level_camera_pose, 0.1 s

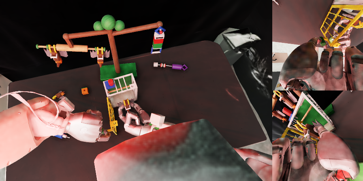R -40 705 210, -36 0 93, 93 4 36, 20, tips -42 -83 195, -39 -110 196, -23 -78 100, -3 -80 92, 15 -86 82. L -130 640 88, 22 95 23, 97 -18 -17, 16, tips -40 88 192, -40 113 193, -19 78 98, 0 79 93, 19 85 82. Camera 806, 0 93 36, 100 0 0
R490676302464500593593504536020t500500500i500500500m500500500r500500500l500500500 L467660272522595523597482483016t500500500i500500500m500500500r500500500l500500500

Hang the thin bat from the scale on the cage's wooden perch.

R488676306464500593593505536000 L467660272522595523597482483000
